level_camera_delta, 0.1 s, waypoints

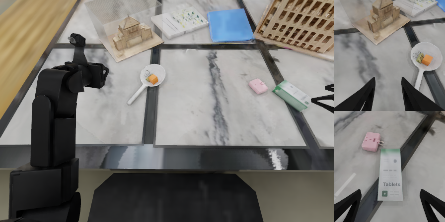R 541 421 312, -42 69 59, 82 0 58, 91. L -227 362 373, 15 56 81, 98 0 -18, 41. Base. Camera 515, -1 86 50, 100 1 0

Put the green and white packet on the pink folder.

R503502500500500500502 L500501500499500500501 B500500500
